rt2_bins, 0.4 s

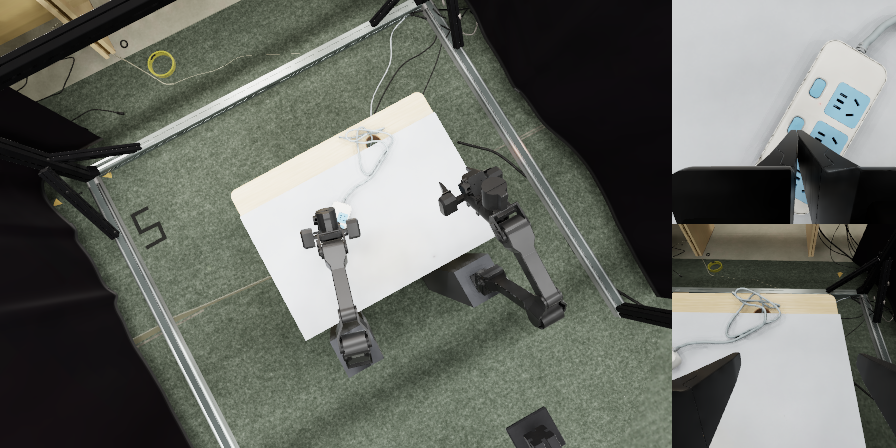R 353 -251 282, 75 1 -66, 1 -100 -1, 86. L 414 131 78, 31 -9 -95, -28 -96 0, 0. Camera 332 151 1386, 6 -4 -100, -48 -88 0

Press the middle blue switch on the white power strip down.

0 128 128 128 128 128 128 1 131 126 108 128 128 128 255
